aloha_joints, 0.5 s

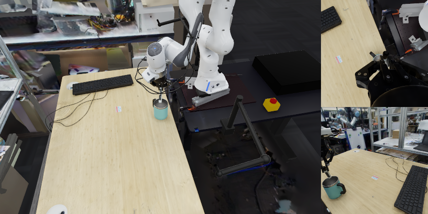R joints 25 -10 -4 -157 -19 133 -33, 312 79 210, -15 -30 -94, -93 37 3, 16. Camera 504 1049 1050, -13 -69 -71, -98 19 0
[0.441, -0.167, -0.066, -2.749, -0.330, 2.329, -0.583, 0.19]

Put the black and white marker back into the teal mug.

[0.431, -0.208, -0.040, -2.770, -0.374, 2.269, -0.499, 0.00]
